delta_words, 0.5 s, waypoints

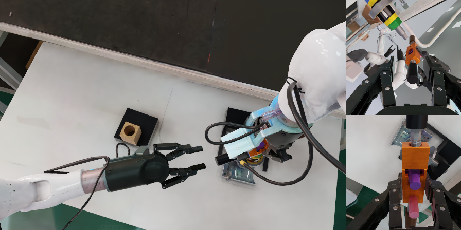R 218 646 164, 11 99 2, -33 2 94, 32. L 69 698 144, 98 0 21, -17 -62 77, 46. Camera 931, 0 94 35, 100 0 0

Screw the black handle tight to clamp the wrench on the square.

R right 12 down 9 away 12 tipaway 1 cw 6 close 32 L right 7 up 1 away 1 tipnear 10 tipright 2 close 1
